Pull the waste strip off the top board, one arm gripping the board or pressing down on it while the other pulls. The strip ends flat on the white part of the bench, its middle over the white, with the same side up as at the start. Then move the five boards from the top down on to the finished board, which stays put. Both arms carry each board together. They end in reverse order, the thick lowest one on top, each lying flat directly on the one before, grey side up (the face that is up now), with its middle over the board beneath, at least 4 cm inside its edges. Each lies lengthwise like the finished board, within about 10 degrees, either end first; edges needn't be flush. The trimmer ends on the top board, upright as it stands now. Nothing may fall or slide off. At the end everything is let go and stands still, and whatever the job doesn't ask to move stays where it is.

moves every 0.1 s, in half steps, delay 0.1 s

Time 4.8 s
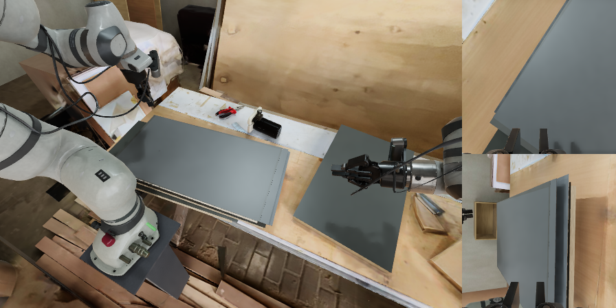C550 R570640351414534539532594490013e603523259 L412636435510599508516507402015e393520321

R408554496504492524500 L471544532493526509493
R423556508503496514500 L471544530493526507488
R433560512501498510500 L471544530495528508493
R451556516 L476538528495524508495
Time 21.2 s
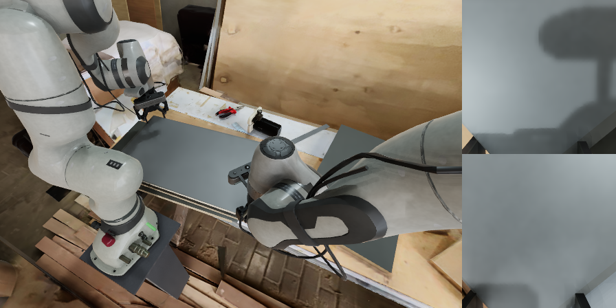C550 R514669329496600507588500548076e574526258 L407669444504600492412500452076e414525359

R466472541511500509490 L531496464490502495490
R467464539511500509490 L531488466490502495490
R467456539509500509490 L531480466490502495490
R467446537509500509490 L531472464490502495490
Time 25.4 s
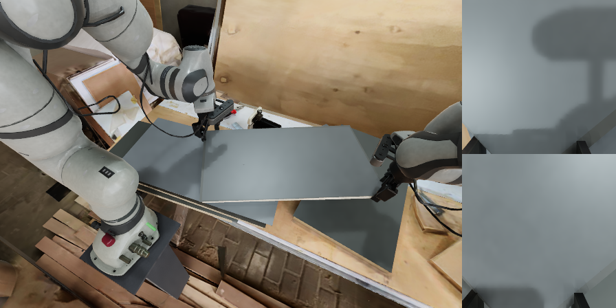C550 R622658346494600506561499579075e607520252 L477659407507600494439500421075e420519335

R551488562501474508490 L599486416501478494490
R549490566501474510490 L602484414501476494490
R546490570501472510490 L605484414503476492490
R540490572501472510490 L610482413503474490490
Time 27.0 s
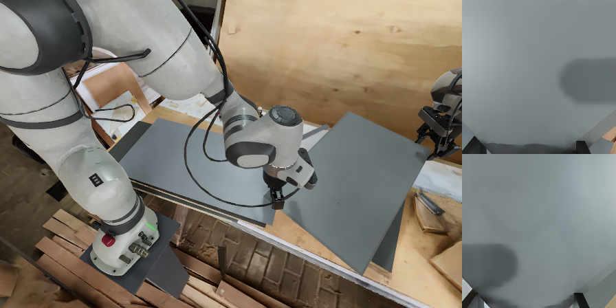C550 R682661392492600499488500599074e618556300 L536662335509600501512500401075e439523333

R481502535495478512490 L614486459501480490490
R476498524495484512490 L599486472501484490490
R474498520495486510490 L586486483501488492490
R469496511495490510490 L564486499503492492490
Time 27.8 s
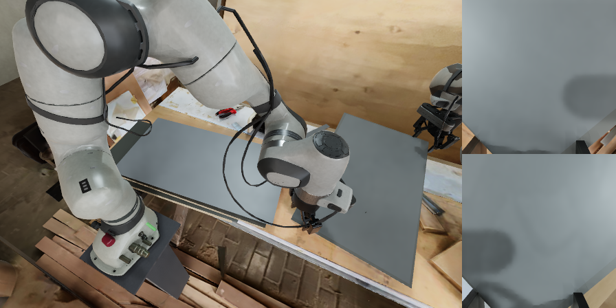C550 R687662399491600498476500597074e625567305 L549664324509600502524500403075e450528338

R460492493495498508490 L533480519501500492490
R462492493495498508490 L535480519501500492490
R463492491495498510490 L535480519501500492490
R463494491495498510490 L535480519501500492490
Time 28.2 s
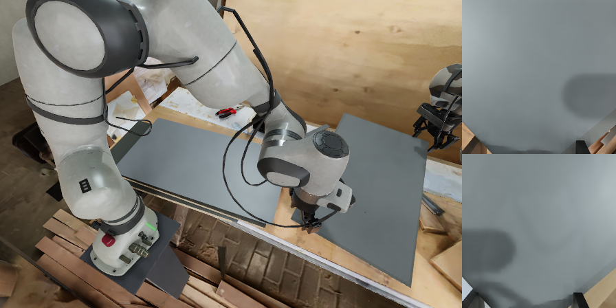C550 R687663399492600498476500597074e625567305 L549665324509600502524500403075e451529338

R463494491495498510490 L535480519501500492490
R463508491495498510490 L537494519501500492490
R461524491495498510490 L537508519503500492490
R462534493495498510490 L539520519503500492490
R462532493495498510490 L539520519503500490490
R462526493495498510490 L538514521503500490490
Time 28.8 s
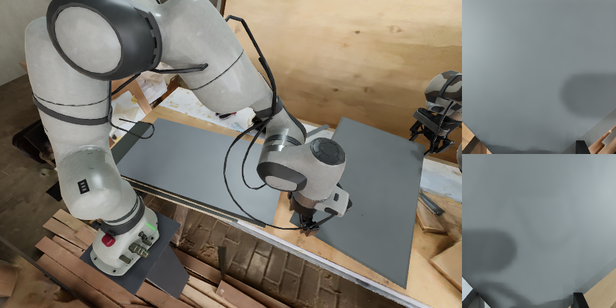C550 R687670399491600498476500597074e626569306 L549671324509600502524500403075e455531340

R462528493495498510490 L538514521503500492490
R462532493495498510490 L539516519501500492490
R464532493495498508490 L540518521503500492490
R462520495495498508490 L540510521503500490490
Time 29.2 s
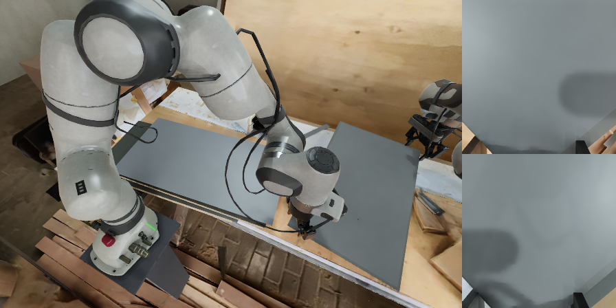C550 R687677399491600498477500597074e626572307 L549679324509600502524500403074e459534341

R462512495495498510490 L540502521503500490490
R464506493495498510490 L539494519503500492490
R466506493495498510490 L537492519503500492490
R486500501498498504514 L513496507500500496514
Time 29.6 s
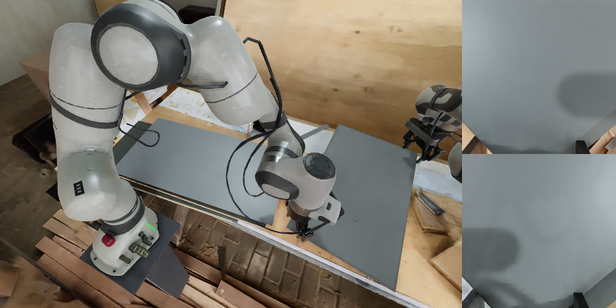C550 R687680399491600498476500597074e627574307 L549682324509600502524500403074e461536341

R509496507500500500500 L492500497500500500500
R515492509503500490515 L482496495497500510515
R519496510506500480510 L471500490496500522508
R502476502503498484500 L487470493495500516500
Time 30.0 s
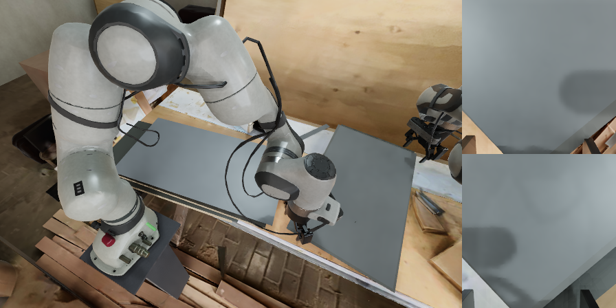C550 R691679401498600500477500597088e626573307 L545682323503600501524500403089e460535341

R492446499 L502444498498500506500
R497422494 L492430505
R495428490498502502500 L484430505500502502500
R468450471500508502500 L470446524498508500500
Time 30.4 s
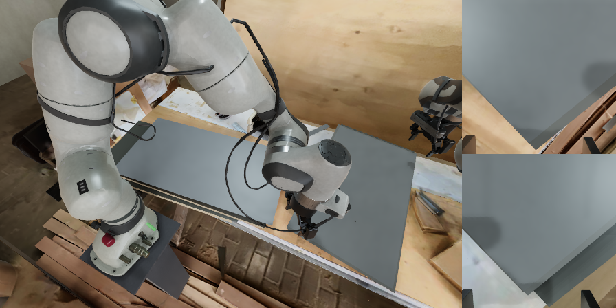C550 R690666400500600500477500597088e622563304 L545668324501600501524500403089e453530339

R450462454500512502500 L454460544498514502500
R424466421500518500500 L430470574498518500500
R409464408500522500500 L421466586498522498500
R394462397502524500500 L406474596498526498500
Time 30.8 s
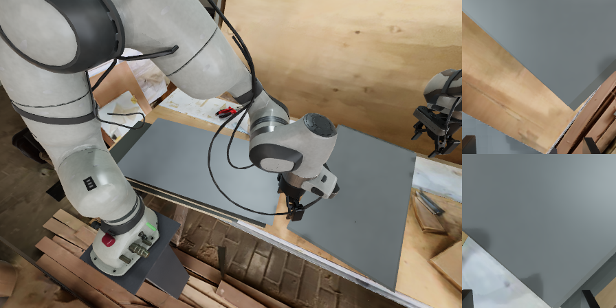C550 R672656384498600500493500600088e613544291 L531659341501600501508501400089e438523332

R396462397502526500500 L404486596496528498500
R394466397500526500500 L406498596496528498500
R392470403500528500500 L405502598496528498500
R389482408502528500500 L406500596498528498500
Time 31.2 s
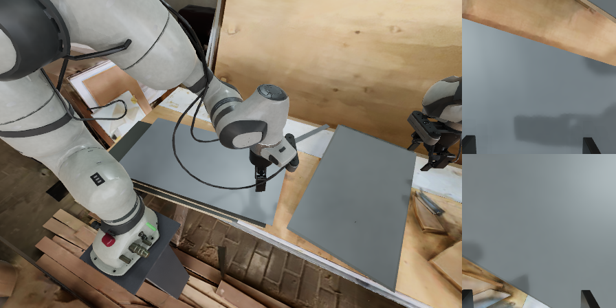C550 R650649363497600501514499599088e607527269 L510658363502600499486499401089e425519325

R389496412502526500500 L406500596498526496500
R388504418502526500500 L402500594498526496500
R386502424502528500500 L402502592496528498500
R381498432502528500500 L402500592498528498500
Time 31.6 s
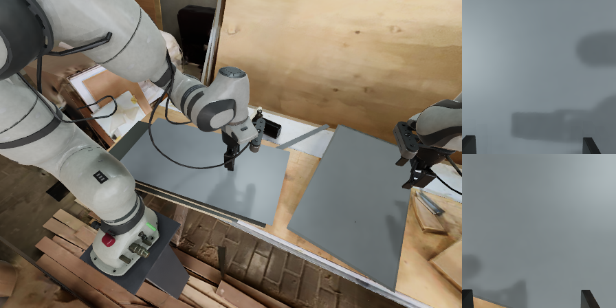C550 R625649346497600503534499594088e608520248 L489658384503600498466499406089e419518323

R379498436502526500500 L400500592498528498500
R374500445502526502500 L394500587498528498500
R374502449502528502500 L395500586498528498500
R371502455500528502500 L395500586498528498500
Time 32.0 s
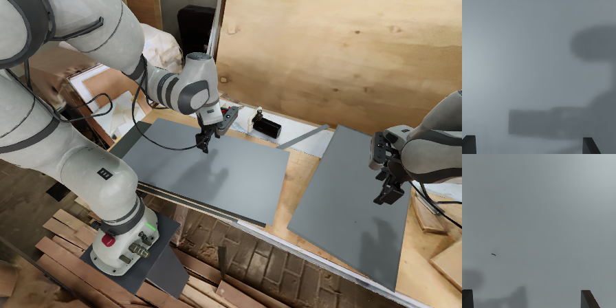C550 R602649336496600504551498586088e609518235 L470658401504600497450499414089e416518326

R367502461500526500500 L395502586498528498500
R362504468502528502500 L395504586496528498500
R360508472502528502500 L393506585496528498500
R360518474500528504500 L393506583498528498500
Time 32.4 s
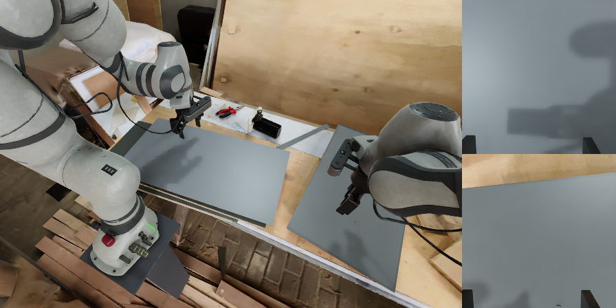C550 R569650327496600506569498572088e604518234 L444658421505600495431499428089e414519335

R357524480500528502500 L391508581498528500500
R355532488500528502500 L389510579498528500500
R352534490500528502500 L389512581498528498500
R366536493500524502500 L399514574498524498500
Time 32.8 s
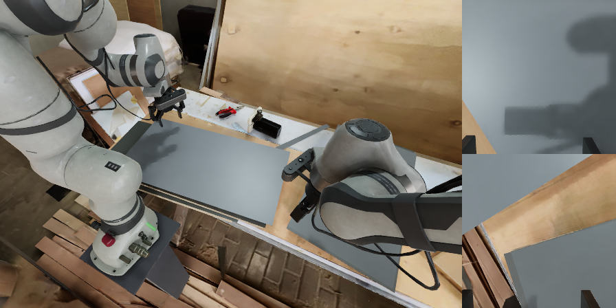C550 R543656324496600506581499558088e596519241 L422659436504600494419499442089e413520345

R384536494502520502500 L414514563496522498500
R422528497502516500500 L444508543496516498500
R448520498500510500500 L461506531498510498500
R478506502 L487504511
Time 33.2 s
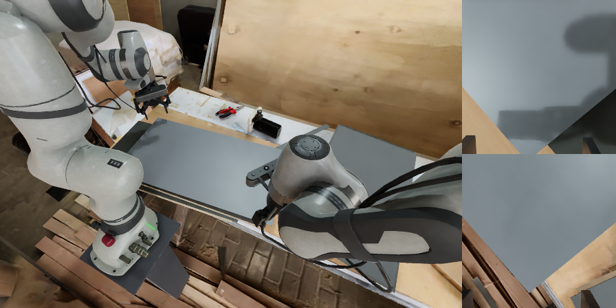C550 R524662323496600508588500548088e587521251 L408661446504600492412499453089e413523355

R492502501 L498504504
hold
hold
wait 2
R505522506 L504526502500498498500
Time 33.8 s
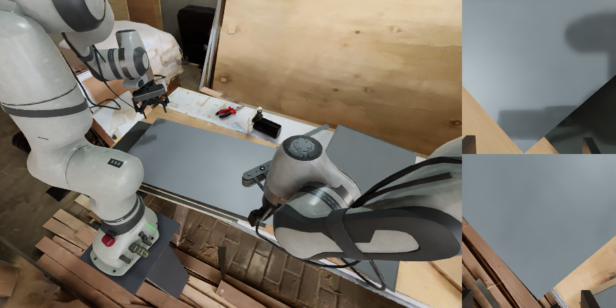C550 R524662323496600507588500548088e585522254 L408662446504600492412500452089e414525358

R511544511 L506548504
R507558511 L504560504
R500552504 L502552502
R494530503 L502528500
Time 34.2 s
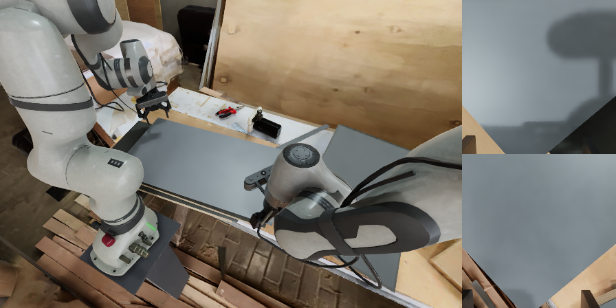C550 R525672324496600507588500548088e582524259 L408673447504600492412500452089e415527363

R491516509 L502516498
R484506519500498502488 L506504495500498498488e484498499
R478502524500498502488 L505502492500498500488e480496494
R482502527500498500490 L499498488500498500491
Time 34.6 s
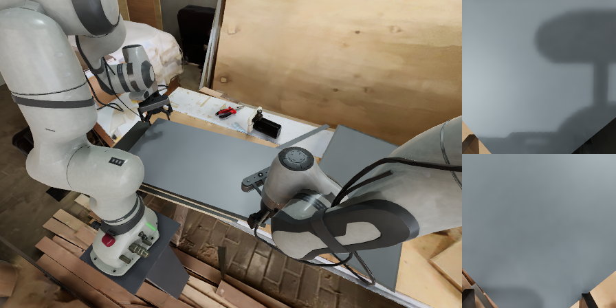C550 R522674327495600508588500548076e580526262 L409674446505600492413501451076e415528364

R488502525 L501496486
R493502517 L505498486
R493500509 L505500490
R491498509502498502500 L509500489
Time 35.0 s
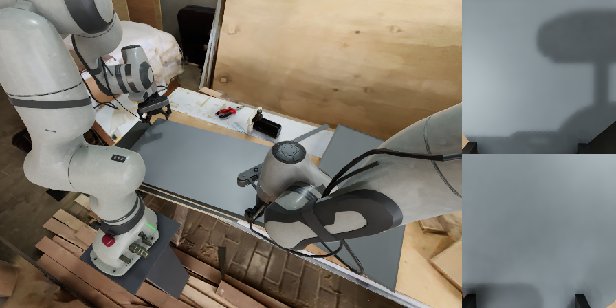C550 R520674330496600507587500549076e579527265 L409674445505600492413501451076e413527363

R489498513 L511500485
R487496515 L512502481496500500500
R484496519504500504500 L512504479e488496495
R480492522505500506500 L516504473494500498500e487496493
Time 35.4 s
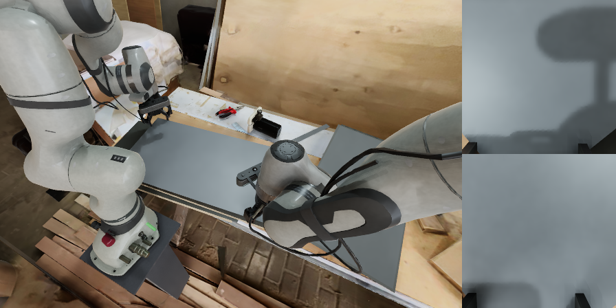C550 R520673331496600507587500549076e579527265 L410674444505600493413501451076e413527362

R476490528507500507500 L521506470492498497500
R473490530507500507460 L523506466492500497460
R471488532507500507460 L527506464492500497460
R469484536507500509460 L527504464490500497460
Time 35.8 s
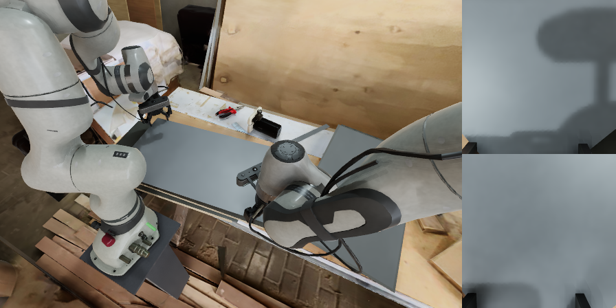C550 R520673331496600507587500549076e579527265 L410674444505600493413501451076e411527362

R467482537509500509490 L529502464490500497490
R465476539509500509490 L529498464490500497490
R462472541509500509490 L531494464490500497490
R464464541509500509490 L531486464490500497490
R465456539509500509490 L531478464490500497490
R465448535509500509490 L531470462490500497490
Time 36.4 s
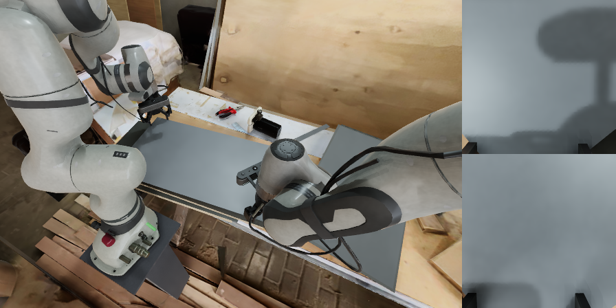C550 R520672331496600507587500549076e580527264 L410672444505600493413501450076e411526361

R463444533509500511490 L529468462490500497490
R465448533509500509490 L527472464490500497490
R467454531509500509490 L527476468492500497490
R467466531507500509490 L529488468492500497490
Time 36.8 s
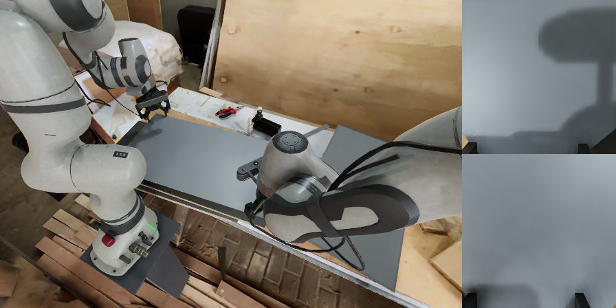C550 R520666331496600508587499549076e582525261 L410666444505600492413501450076e411524357

R467474531507500509490 L529494468492500497490
R467478531507498509490 L529498468492500497490
R465478531509500509490 L529498470492500497490
R465478531509500509490 L529498470492500497490
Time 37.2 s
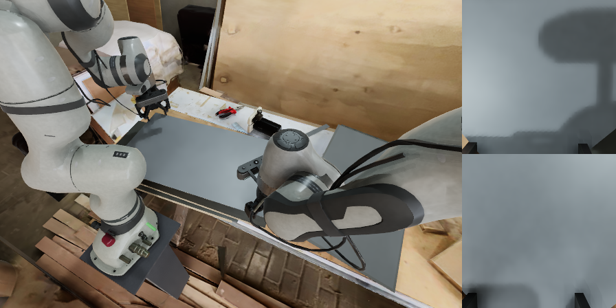C550 R521666331496600507587500549076e583524259 L411666444505600492413501450076e412524356

R465478531509500509490 L529498470492500497490
R467478533509500509490 L529498470492500497490
R467478533509500509490 L529498470492500497490
R473476532509500509490 L537498469492500497490
R479476532509498509490 L545496466492500497490
R499472530509498509490 L565496461492500497490
R514470527509498509490 L580494457492500497490
R536468523511498509490 L604494453492500497490
R548466524511498509490 L617492450492500497490
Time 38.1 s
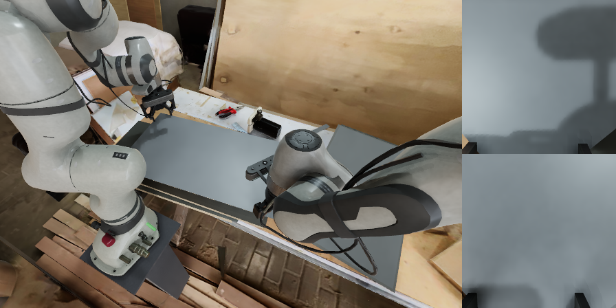C550 R530665330497600507587500549075e586522255 L420665442505600492413501450076e414523355

R564466525511496509490 L625494444492498497490
R568466526511496509490 L627494442492498497490
R570470530511494509490 L623494440494496498490
R570470532513494507490 L621494442494496498490
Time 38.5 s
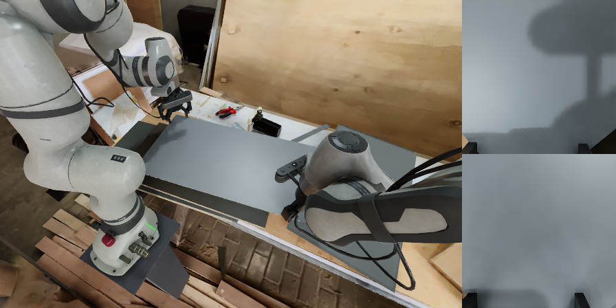C550 R556664327496600506586500551075e594519246 L442664437505600492415500448076e418523352

R571470538513492507490 L615494439494494498490
R571472538511492507490 L613494439494494498490
R575474542512488505490 L606496435494490498490
R572474546510488505490 L602494434496490498490
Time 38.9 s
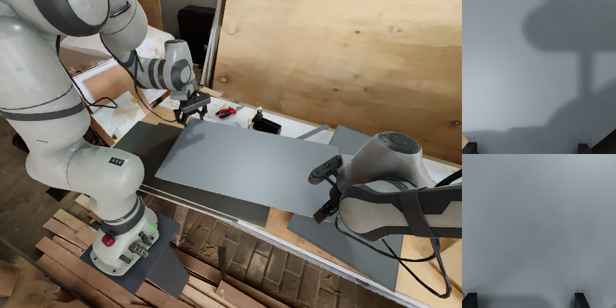C550 R576664327496600507583500555075e600518241 L457664431506599492417500444076e421522350

R572474548510486503490 L598494430496488498490
R574476548510484503490 L598492430498488498490
R572478552510482503490 L594492428498486498490
R570480556508482503490 L591492425498484498490
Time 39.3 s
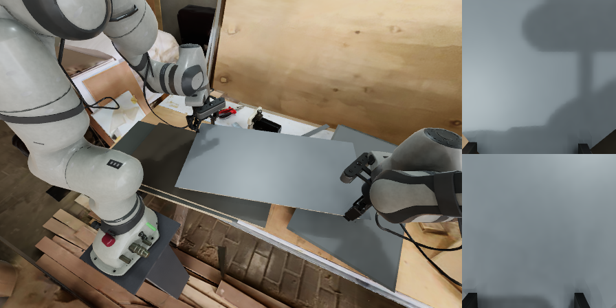C550 R598663330495600507577500563075e604518242 L470664422506600493423500436076e423521347

R565482560506480502490 L587492423498482496490
R563482561506478502490 L587490421498482496490
R559484561504478504490 L587490419498480496490
R557486563504476504490 L589486419500480496490
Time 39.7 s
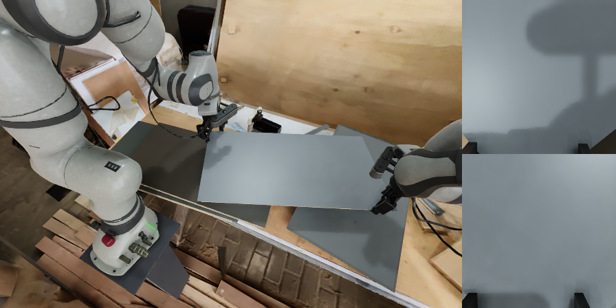C550 R620663336494600506568500574075e606519248 L480665410507600494433500426076e425520342

R550486568503476506490 L589486417500478496490
R546488568503474506490 L591484417502478494490
R542488572501474508490 L594484413501476494490
R540490576501472508490 L596484414502476494490
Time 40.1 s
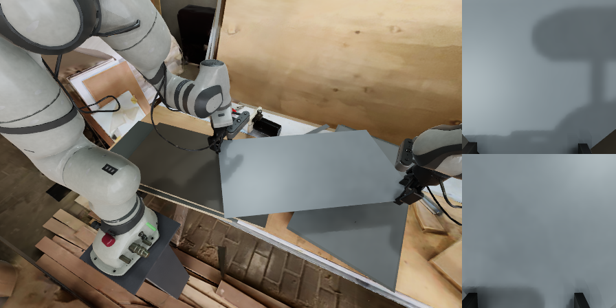C550 R641663346493600504554500584075e608523260 L490665395508600495447500415076e426520335

R534492577501470510490 L600482410503474492490
R530492579501470510490 L606478411503472490490
R522492578501470510490 L608476409503472490490
R517492580501470510490 L612474413503472490490
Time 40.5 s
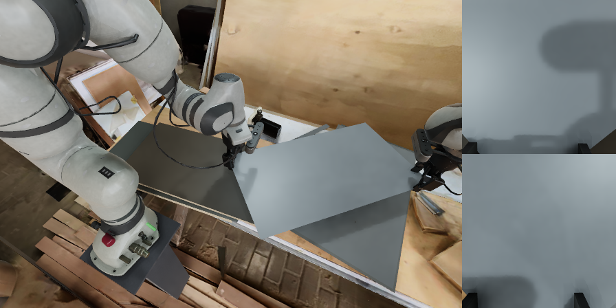C550 R659663359493600503536500593075e611530275 L502665376509600497465500406076e427519330

R510494577499470512490 L613476417503472488490
R504496575499470512490 L617478419503472488490
R498498572499472512490 L619480424503474488490
R494498568497472514490 L622478428503474488490
